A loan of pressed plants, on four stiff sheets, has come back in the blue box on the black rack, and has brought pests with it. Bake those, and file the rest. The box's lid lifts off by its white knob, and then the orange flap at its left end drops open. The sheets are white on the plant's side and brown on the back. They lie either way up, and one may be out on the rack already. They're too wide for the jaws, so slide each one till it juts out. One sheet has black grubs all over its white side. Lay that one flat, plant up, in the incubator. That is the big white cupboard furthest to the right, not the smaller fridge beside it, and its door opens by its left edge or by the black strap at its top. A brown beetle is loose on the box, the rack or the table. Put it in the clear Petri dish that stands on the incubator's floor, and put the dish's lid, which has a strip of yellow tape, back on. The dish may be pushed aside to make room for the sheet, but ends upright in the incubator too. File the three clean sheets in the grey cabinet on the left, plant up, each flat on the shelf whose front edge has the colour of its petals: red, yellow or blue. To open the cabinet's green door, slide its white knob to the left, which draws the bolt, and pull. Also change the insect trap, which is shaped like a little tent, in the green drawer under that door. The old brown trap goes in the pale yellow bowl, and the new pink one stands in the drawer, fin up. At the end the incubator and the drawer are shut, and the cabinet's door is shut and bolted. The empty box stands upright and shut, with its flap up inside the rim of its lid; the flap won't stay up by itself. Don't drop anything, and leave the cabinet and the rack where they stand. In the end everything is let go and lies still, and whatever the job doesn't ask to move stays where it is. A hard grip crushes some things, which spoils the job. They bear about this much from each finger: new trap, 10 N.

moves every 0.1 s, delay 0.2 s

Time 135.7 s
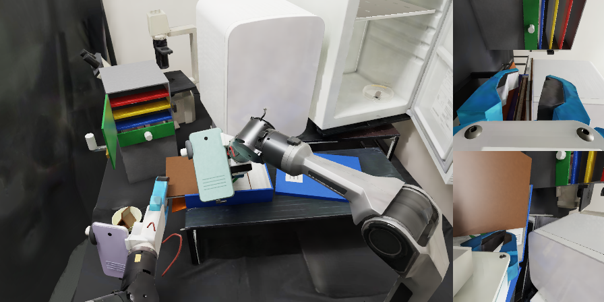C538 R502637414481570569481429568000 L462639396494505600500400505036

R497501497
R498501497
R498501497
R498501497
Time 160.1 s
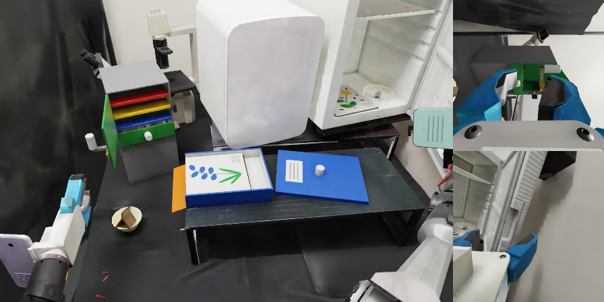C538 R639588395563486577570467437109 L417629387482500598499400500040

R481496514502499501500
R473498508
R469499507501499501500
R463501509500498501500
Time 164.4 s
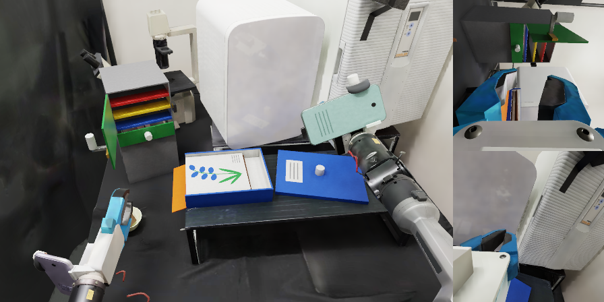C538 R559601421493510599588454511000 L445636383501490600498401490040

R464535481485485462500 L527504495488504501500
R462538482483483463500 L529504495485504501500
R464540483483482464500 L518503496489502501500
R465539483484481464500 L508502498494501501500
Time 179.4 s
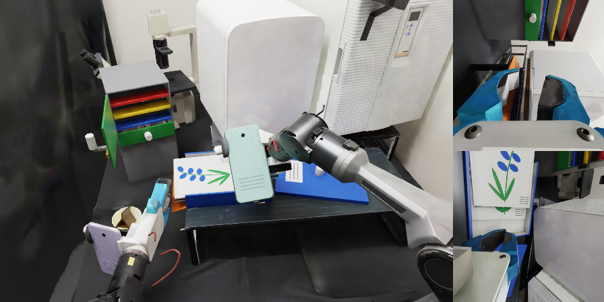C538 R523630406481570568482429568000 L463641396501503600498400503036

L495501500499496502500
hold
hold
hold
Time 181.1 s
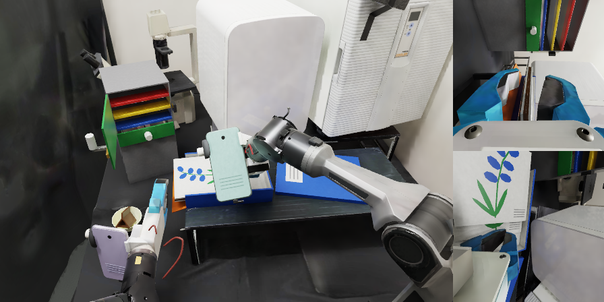C538 R512637414481570569482429568000 L461641396494505600500400505036

R498508499
R498508499
R493508498
R488508497
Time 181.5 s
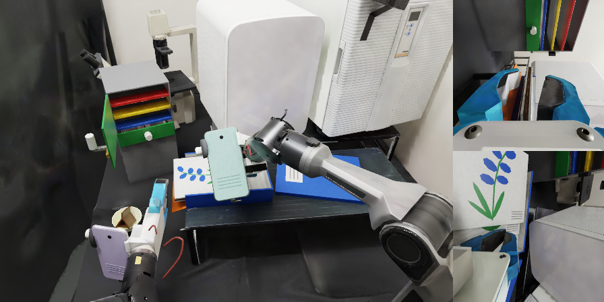C538 R512636415481569569482428567000 L461641396494505600500400505036

R485506497
R484502497
R482501497
R479502497
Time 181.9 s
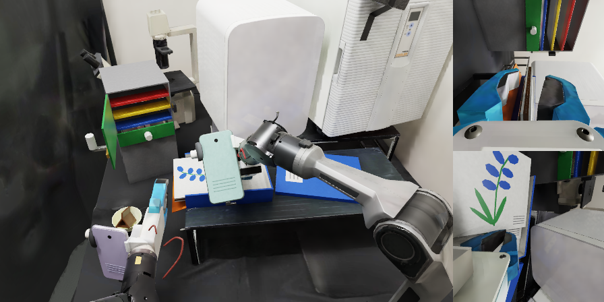C538 R508638415481570569482428567000 L461641396494505600500400505036

R479503496
R480503496
R487502496
R493502497
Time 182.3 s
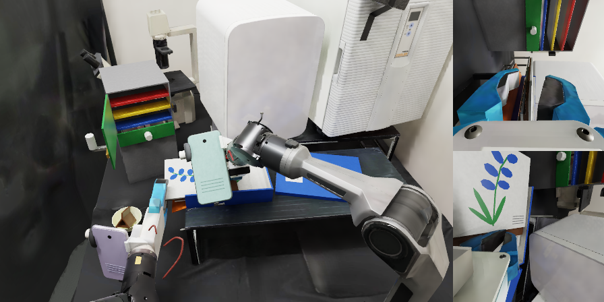C538 R502638414481570569482428567000 L461641396494505600500400505036

R498502498
R499502498
R499502498
R499502498
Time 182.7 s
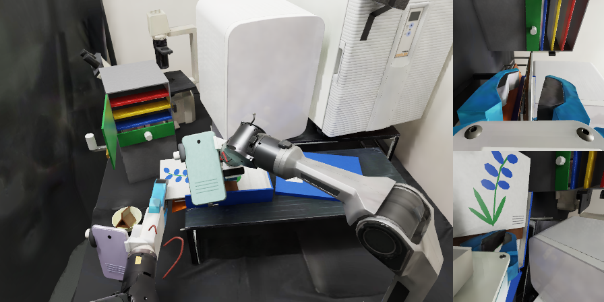C538 R500638414481570569482428567000 L461641396494505600500400505036

hold
hold
hold
hold
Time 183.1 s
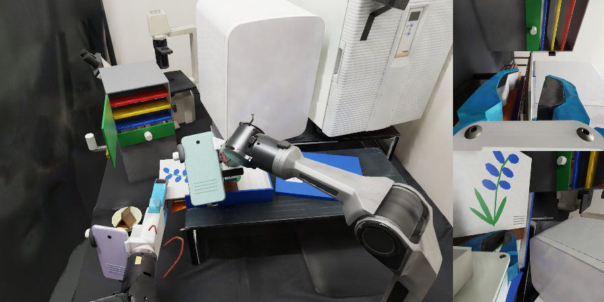C538 R500639414482570569482429568000 L461641396494505600500400505036

L500500500500500500464
L500501500500500500464
L500500500500500500480
L501502500
L501502500
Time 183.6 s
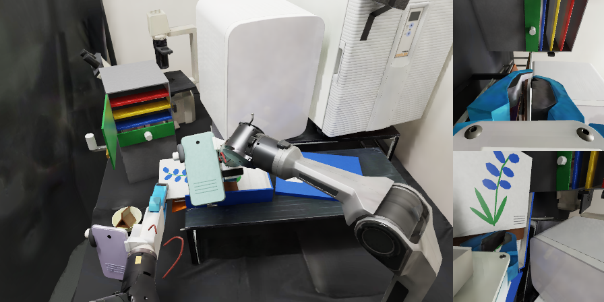C538 R500639413481570569482429568000 L461640396493504600499400504005

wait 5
R510483499501499501540 L501501500
R519466498503498501540 L501500500
R520465492511492503532 L500488501502501500496
R516469488520487505513 L500477502504501501496
R509475486527482509500 L502472506510505502496
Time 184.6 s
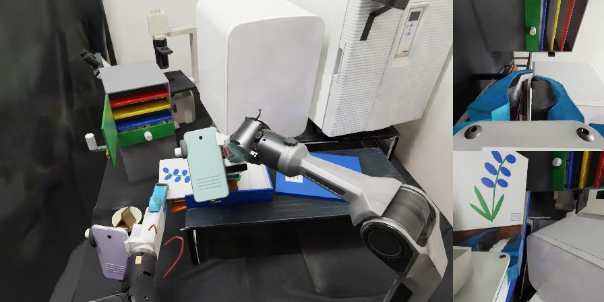C538 R503632413478567571481426564041 L461640396493504600499400504005

R504477486530479512500 L503467509516508502496
R502475486528479514500 L505465511519511498496
R500473484527479515500 L506465511519513495496
R499472482523479514500 L508465511517515492496
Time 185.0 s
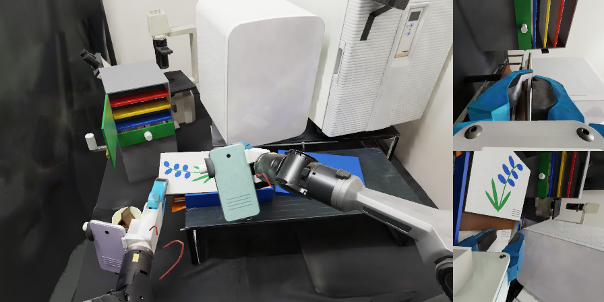C538 R507627408457542580479409536044 L461636399500494600503400494005

R500473479520479513500 L509466510514516491496
R499476477515479511500 L508463509512518489496
R498478475512478510500 L507461509511519489496
R499479474508476509500 L508459509508521489496
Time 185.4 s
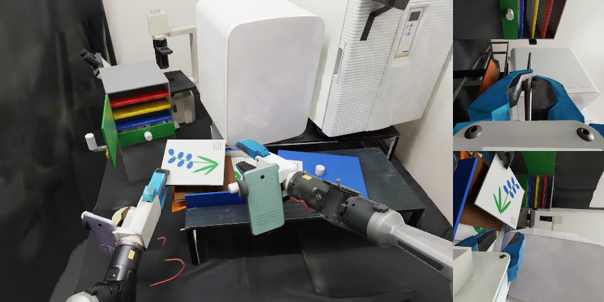C538 R510620405437516576488401511044 L463632404514485598494401485005

R499480474504474508500 L510457508506523490496
R497489479501481505500 L510458507503525493496
R496493486500489503500 L510461507501526497496
R498495493500496502500 L511464506498526503496
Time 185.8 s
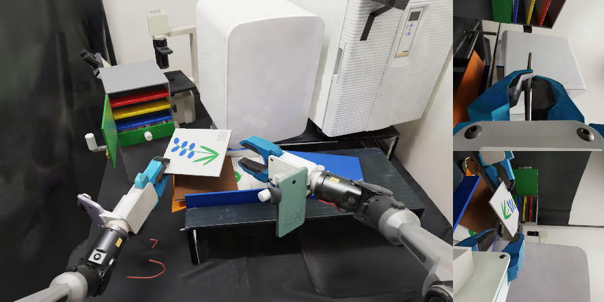C538 R510614399419505559496400502044 L464625409534482592481403488005

R500496499 L512467505495526509496
R501496501 L511470505493524517496
R501496501 L509474505491522523496
R501496500 L505482501494514516496
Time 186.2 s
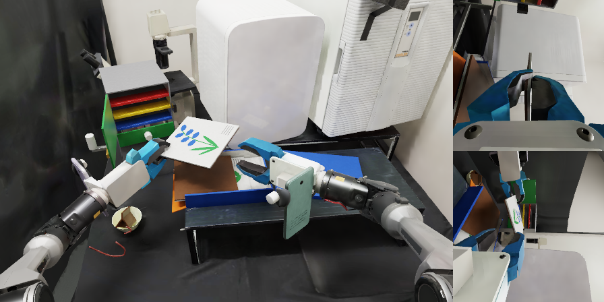C538 R509614397417505556496400503044 L466617414559492580489401497005

R501497500 L503490496496507507496
R500497500 L502494495498502499496
L500492497500501497496
L499488499501500496496
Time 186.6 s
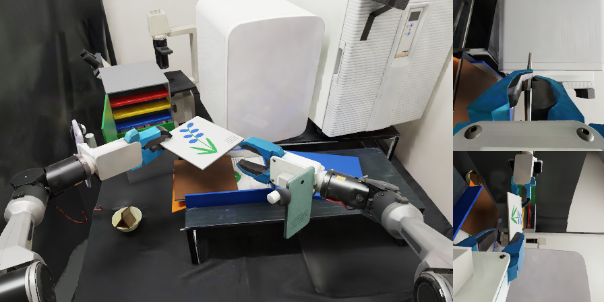C538 R509613397417504556497400502044 L467615415569507572506400503005

L499487499501500497496
L499488499501500497496
L499489499
L500492500
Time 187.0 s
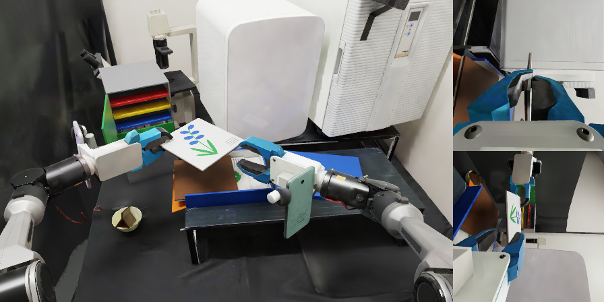C538 R509613397417504556497400502044 L467614415569506572505400504005

L500495500
L500497500
hold
hold
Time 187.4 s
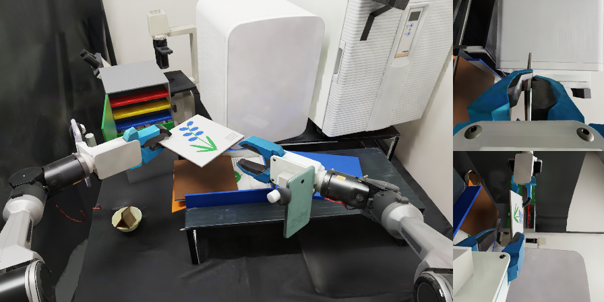C538 R509613397417504556497400502044 L467613415569504572503400503005

hold
R492497507500499499500
R483494513498498498500
R480495517498498498500
R482500518497499498500
R483505517498500498500
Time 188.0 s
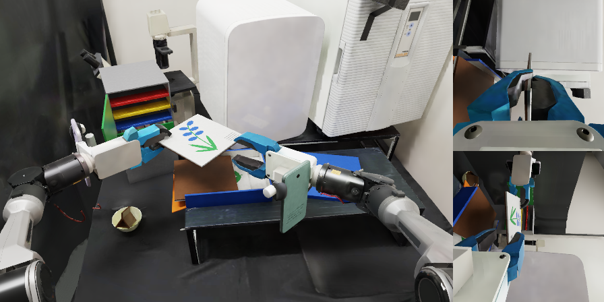C538 R505609400416504554497400502044 L467613415569504572503400503005

R485505516
R491505512
R497504508
R500503504
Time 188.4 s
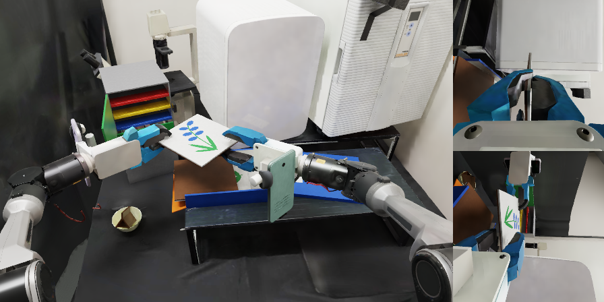C538 R499610404415506553496400505044 L467613415569504572503400503005

R501503503
R501503503
R501503502
R501502502
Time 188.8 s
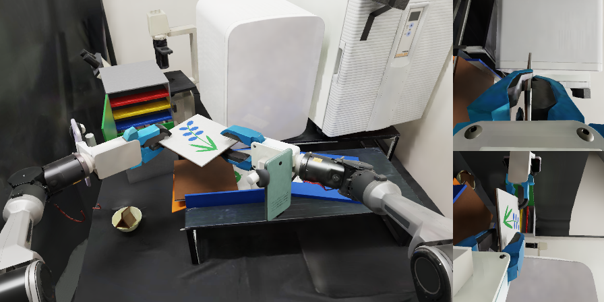C538 R499610404416506553496400505044 L467613415569504572503400503005

hold
hold
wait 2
R500500499500500500460
R500500499500500500460
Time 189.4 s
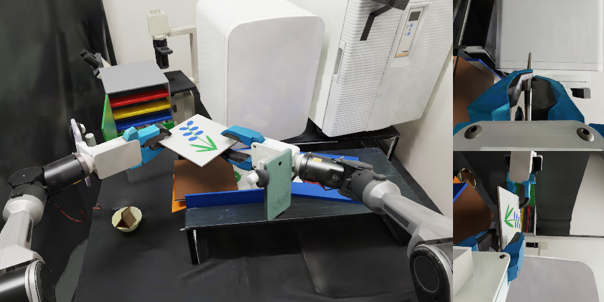C538 R499611405416507553495400505044 L467613415569504572503400503005

R500500499500500500472
R500500500500500500492
R499500499500500500494
R500499499500500500494
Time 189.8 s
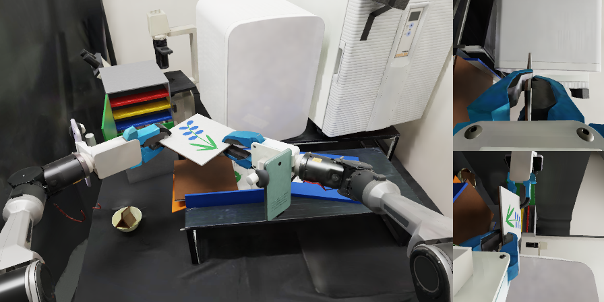C538 R499611405416507553495400504007 L467612415569504572502400504005

R500500500500500500494
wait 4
R500499500 L500502500500500501536
L500503500500500501536
L487502488500494501525
R499498498 L475503476500488500506
R499498498 L462509470499481500500
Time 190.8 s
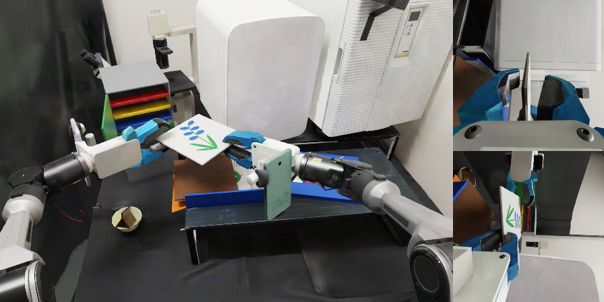C538 R500611405416507554495400504007 L467611413569504573503400503039

R499498498 L453515473499476499500
R490497504503503505494 L445522478499471499500
R481496510505508510494 L440527480499468498500
R477498516507512510494 L438530480499467498500
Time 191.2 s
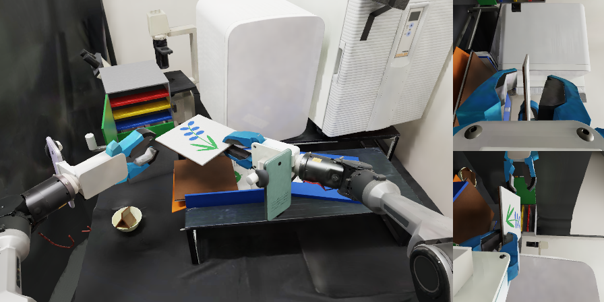C538 R499611405416506554495400504007 L455613402551502586502400501040

R480500522506516508494 L437531480500466498500
R482501525504517503494 L438530478500467498500
R482502524502518500494 L437530477500467498500
R480501523500517497494 L440529478500468498500
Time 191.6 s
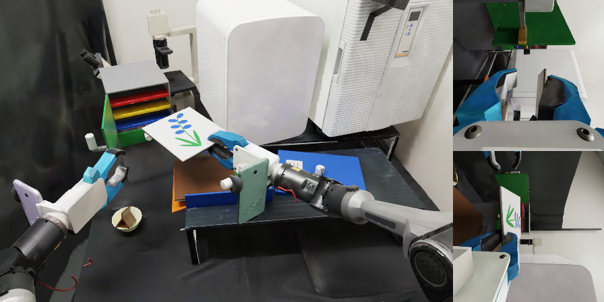C538 R489612410424495565504400497007 L436620395517500599501400500040

R479497522499516496494 L443529478499470497500
R479494521497514497494 L462523486498480498500
R479494519496512498494 L479516493497490498500
R479498514495512498494 L492511498498496499500
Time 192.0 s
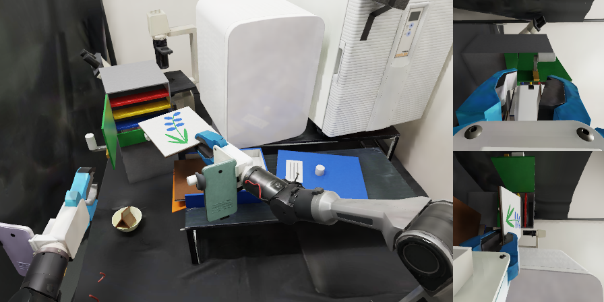C538 R481615416436502577498400501007 L419626388485498599500400498040

R477503510495511498494 L498508500
R472510503496513498494 L499509500
R469514499497515498494 L499510500
R467514496498517498494 L499509500
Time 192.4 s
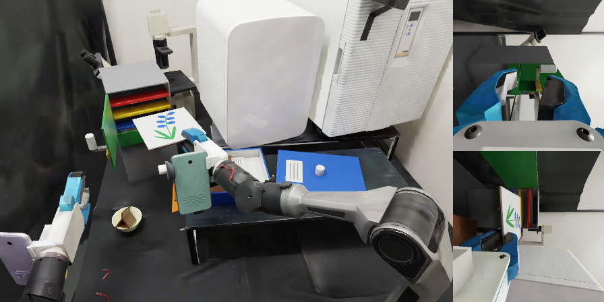C538 R471617419445509583497400509007 L417627387482498598500400498040

R469514495499519498494 L500506500
R483506498501514498494 L500503500
R497498501502508499494
R506493504503504499494
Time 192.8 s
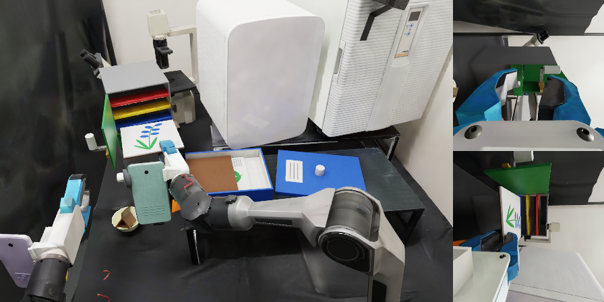C538 R457625416459514590497401514007 L417629387481500598499400500040

R507488506503503500494
R505488505503502500494
R504490504503501499494
R503493504503501499494
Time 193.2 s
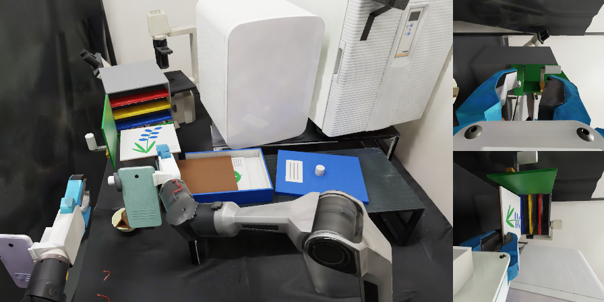C538 R458625416462514591498401514007 L417629387481500598499400500040

R502495503
R501495501
R500497500
R499498500
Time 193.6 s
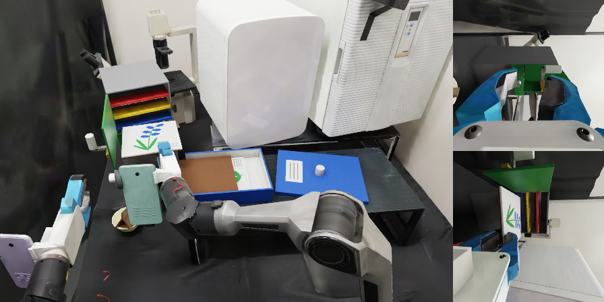C538 R459623417463512592497401512007 L417629387481500598500400500040

hold
hold
hold
R499498503499499500494
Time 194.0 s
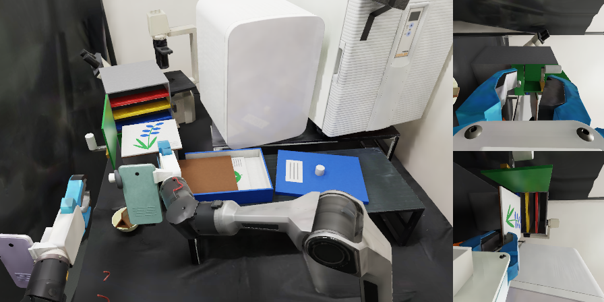C538 R459623417463512592497401511007 L417629387481500598500400500040

R498496506498498499494
R494497510498498499494
R491500511
R487503509
R485507507497499500494
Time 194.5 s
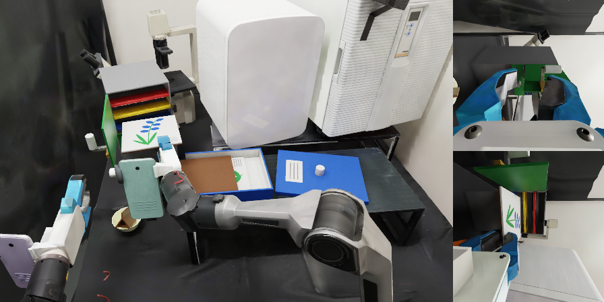C538 R458620421462511592496401511007 L417629387481500598500400500040

R484509506497498500494
R486508507497497500494
R490507510498496500494
R492506513498496500494
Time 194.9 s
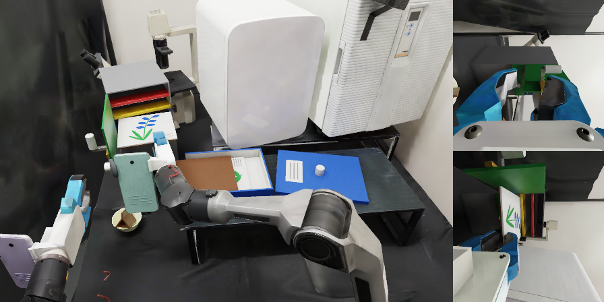C538 R455620424462512592496401511006 L417629387481500598500400500040

R494506515498496500494
R493504515499495500494
R493503509499496500494
R493503503499496500494
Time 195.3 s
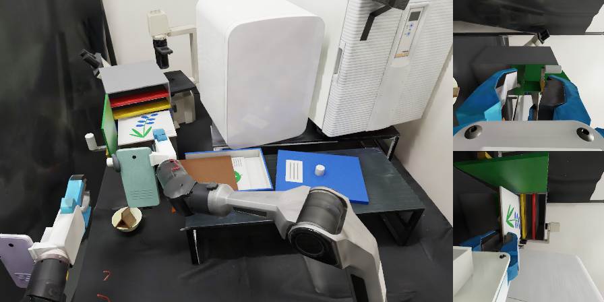C538 R454621429460513591495401512006 L417629387481500598500400500040

R493503498498497501494
R493503497498497501494
R494503497
R495502498
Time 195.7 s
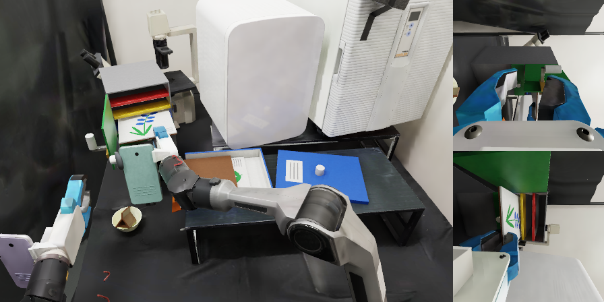C538 R454621431458513590495401512006 L417629387481500598500400500040

R497502498
R498501499
hold
hold
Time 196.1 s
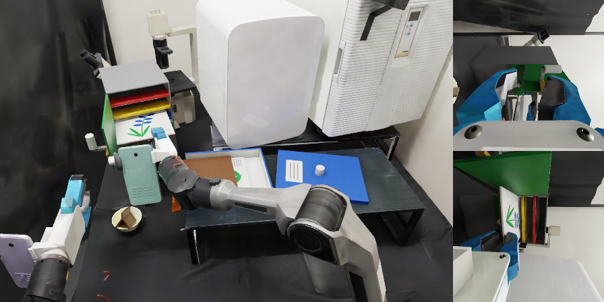C538 R453622430457514589495401513006 L417629387481500598500400500040

R499502509501499501494
R499504519503497501494
R498505527504495501494
R498506531505494500494
R496507531505495500494
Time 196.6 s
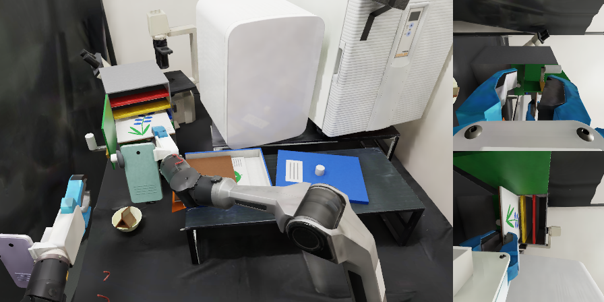C538 R452623435454512588497401512006 L417629387481500598500400500040

R494506530505495500494
R493504525505496501494
R493502521504497501494
R493502518503499501494
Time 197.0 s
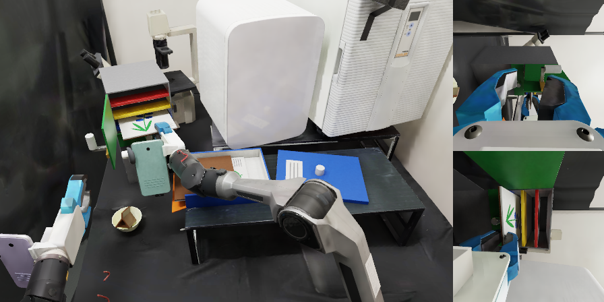C538 R451626445449508585497400508006 L417629387481500598500400500040

R494502516
R497502511
R499501506
R501501503
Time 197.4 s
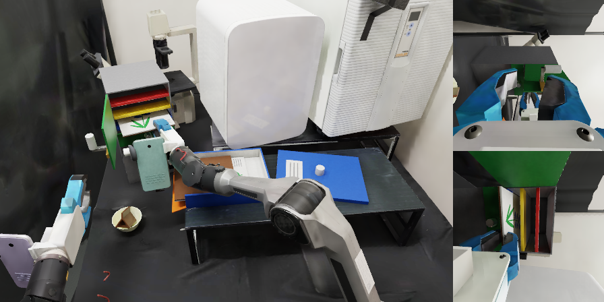C538 R449627450447506585498400506006 L417629387481500598500400500040

R501502502
R501501501
R501501501
R501501501
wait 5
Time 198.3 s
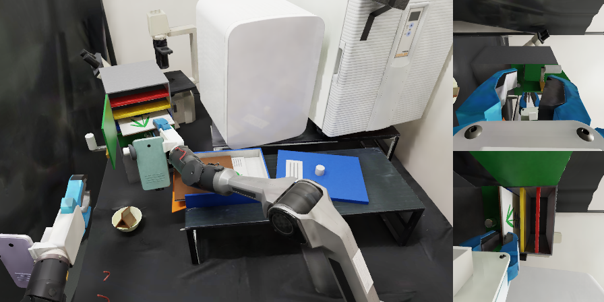C538 R449627451448506585497400505006 L417629387481500598500400500040

hold
R500501500500500500518
R500503500500500500518
R500503500500500500513
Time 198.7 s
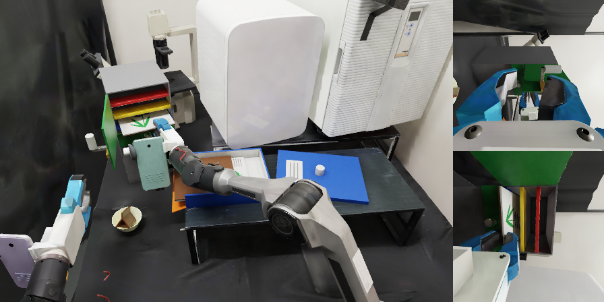C538 R449627451448506585497400505011 L417629387481500598500400500040

R499504499
R502506489497497498500
R506508480495495496500
R508508472493493495500
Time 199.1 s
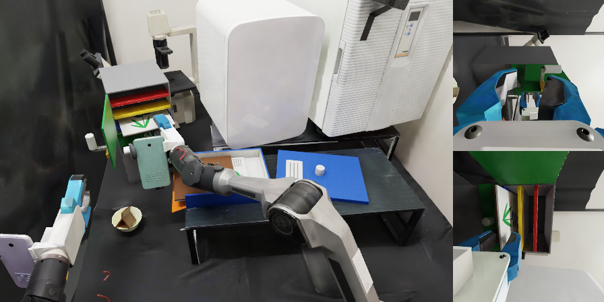C538 R450626451448505586498400504024 L417629387481500598500400500040

R509505469492493495500
R506505478494495497500
R503506488496497498500
R501509494497498498500
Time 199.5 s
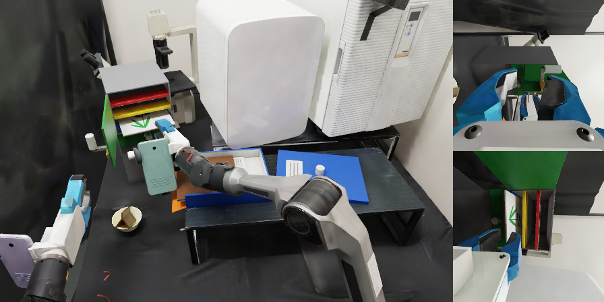C538 R453626443444511582494401509024 L417629387481500598500400500040

R500510496497498498500
R500508496497498498500
R500507496498498499500
R500505497
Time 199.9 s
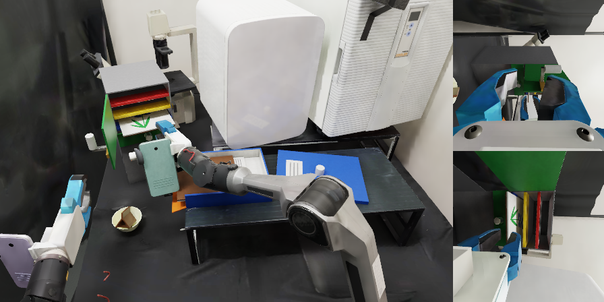C538 R453627442443512581493401510024 L417629387481500598500400500040

R500503498
R499503499
R500503500
R500503500
